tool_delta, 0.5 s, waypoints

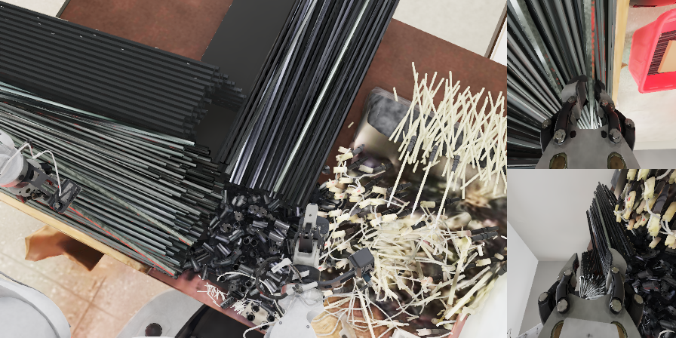R 116 969 152, 20 21 96, 21 94 -25, 48. L -470 1142 232, 13 99 -9, -53 0 -85, 12. Camera 1216, 0 97 24, 100 0 0

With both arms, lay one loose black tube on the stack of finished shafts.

R500500500500500500499 L519498455500500500489
